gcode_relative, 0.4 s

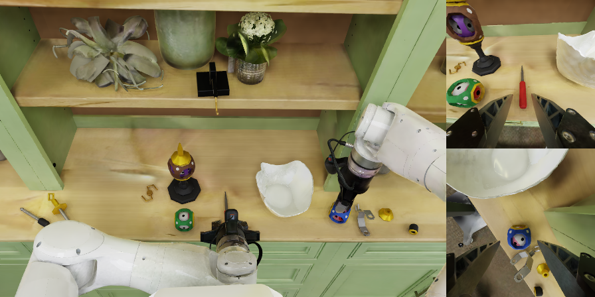R 502 -370 89, 1 1 -100, 86 -50 1, 71. L 458 -45 53, 77 1 -63, 0 -100 -2, 33. Camera 2 2 909, 65 -4 -76, -3 -100 2

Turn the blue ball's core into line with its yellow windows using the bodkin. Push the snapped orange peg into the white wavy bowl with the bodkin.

T1 G91 G1 X-0.5 Y-1.2 Z-4.8 A-0.1 B0.2 C0.5 S70.8
T2 G91 G1 X2.4 Y0.2 Z-3.0 A-0.9 B0.0 C0.8 S34.0
